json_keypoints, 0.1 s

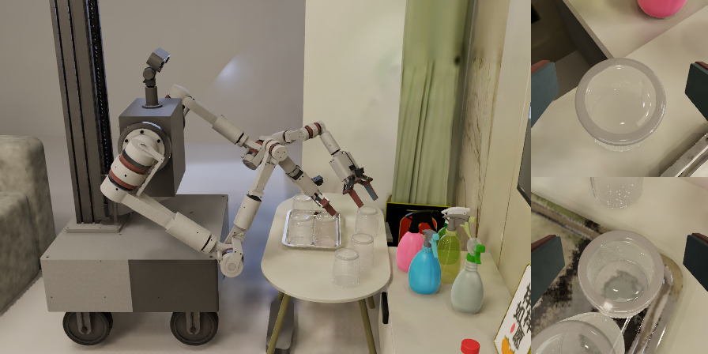R 639 -154 122, 60 24 -76, 38 -93 0, 76. L 785 -92 118, 51 -49 -71, -69 -72 0, 78. Base. Camera 438 -1885 867, 0 94 -34, 100 0 0
{"right": {"points": [566.5, -182.8, 213.5, 620.4, -108.9, 122.2, 656.7, -198.2, 122.2]}, "left": {"points": [723.3, -33.3, 203.1, 750.7, -127.3, 118.1, 818.5, -56.4, 118.2]}, "base": [0.0, 0.0, 0.000]}

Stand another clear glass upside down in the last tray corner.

{"right": {"points": [566.6, -183.0, 213.4, 620.1, -108.4, 121.9, 657.0, -199.2, 122.0]}, "left": {"points": [723.8, -33.3, 192.1, 751.2, -127.3, 107.1, 819.0, -56.4, 107.1]}}
